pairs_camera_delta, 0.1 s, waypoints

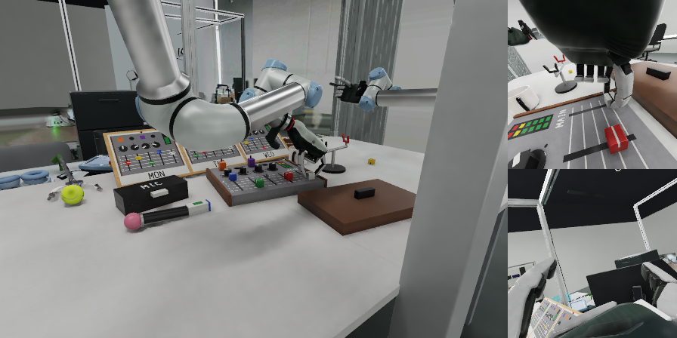R 475 -520 1621, -92 -38 -3, -2 -4 100, 94, tips 37 78 213, 34 190 206, 11 102 144, -14 105 142, -31 108 141. L 213 20 1040, 0 95 31, 92 -12 37, 39, tips -30 96 212, -33 147 214, -14 98 148, 10 103 143, 26 109 141. Camera 398, 0 -95 -31

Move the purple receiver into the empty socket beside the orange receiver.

L: position x=+0 y=-26 z=-8 rotation rx=+0.2 ry=+0.4 rz=+0.0 grip=+13 thumb thumb_x=-1 thumb_y=-2 thumb_z=+1 index index_x=+0 index_y=+2 index_z=+1
